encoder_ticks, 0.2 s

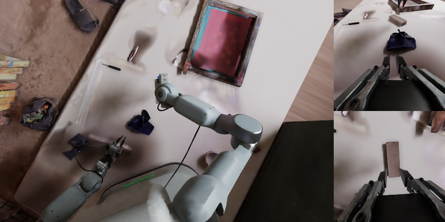R joints -37 42 -30 87 114 -27 52, 416 -273 91, 18 1 -98, -31 -95 -7, 35. L joints 61 -47 43 -84 -25 -12 -9, 264 21 62, 51 -66 -56, -79 -61 -1, 15. Camera 236 -222 1321, 6 -3 -100, -37 -93 0
1630,2523,1706,3041,3341,1741,2644,35,2739,1511,2539,1088,1767,1915,1941,15

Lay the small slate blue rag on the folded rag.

1647,2537,1694,3024,3335,1735,2663,36,2739,1511,2539,1088,1767,1915,1941,14
